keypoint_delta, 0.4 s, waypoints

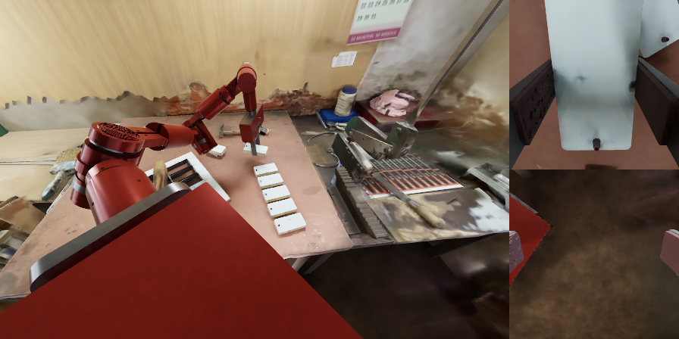R 507 415 -127, 13 97 18, 99 -10 -14, 94. L 9 476 562, 11 99 -3, -28 1 -96, 48. Base. Head 46 47. Camera 559, 0 74 68, 100 -1 0

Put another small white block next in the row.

R500500500 L523530500528500554477501473 B500500500
